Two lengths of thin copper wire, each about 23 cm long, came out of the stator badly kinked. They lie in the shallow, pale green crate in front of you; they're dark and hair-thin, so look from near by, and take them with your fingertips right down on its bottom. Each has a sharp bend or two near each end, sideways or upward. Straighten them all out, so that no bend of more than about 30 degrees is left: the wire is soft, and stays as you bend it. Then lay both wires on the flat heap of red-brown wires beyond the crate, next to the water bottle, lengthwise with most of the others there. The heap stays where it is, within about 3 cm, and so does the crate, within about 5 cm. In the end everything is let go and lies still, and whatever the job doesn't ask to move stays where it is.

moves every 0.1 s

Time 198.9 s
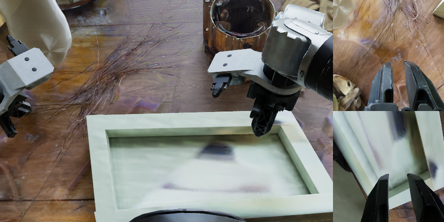C562 R524645317486597479536524590021e548588291 L432650334508594533555524420013e426596276

hold
hold
hold
hold
hold
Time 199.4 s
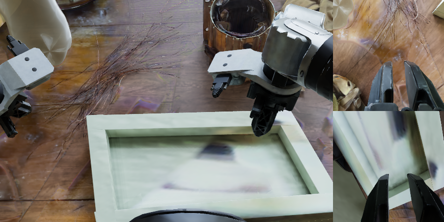C562 R524645317486597479536524590021e548588291 L432650334508594533555524420013e426596276

hold
hold
hold
hold
hold
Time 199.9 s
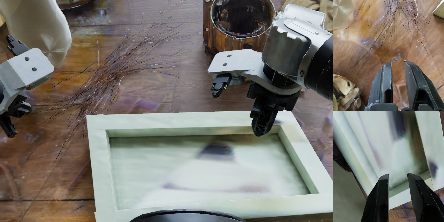C562 R524645317486597479536524590021e548588291 L432650334508594533555524420013e426596276

done
